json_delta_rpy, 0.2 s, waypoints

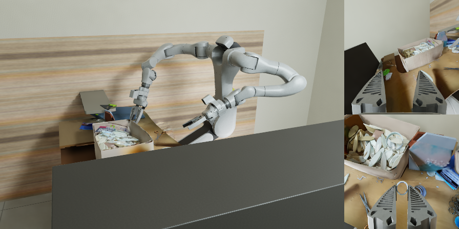R 556 -176 91, 40 19 -90, 45 -89 1, 41. L 352 260 194, 91 -1 -42, -15 -95 -29, 118. Camera 955 1686 830, -32 -88 -34, -94 34 0

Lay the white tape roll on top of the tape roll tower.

{"right": {"position": {"x": 20.6, "y": -70.5, "z": 5.7}, "rotation": {"roll": 0.6, "pitch": -0.5, "yaw": -11.6}, "grip": 0.31}}
